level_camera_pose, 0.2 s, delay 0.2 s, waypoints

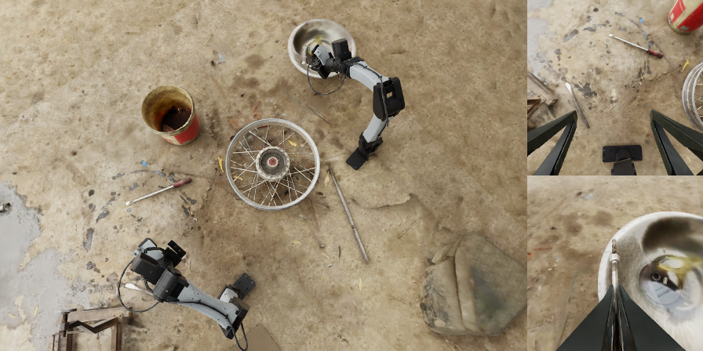R 232 1332 869, -62 69 37, 53 1 85, 7. L -350 1153 13, -35 87 35, 69 -2 72, 98. Camera 1465, 0 97 25, 100 0 0
R558833467438569537553501585007 L412788253465587535569498572098

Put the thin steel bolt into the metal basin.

R564830484433566535547501588000
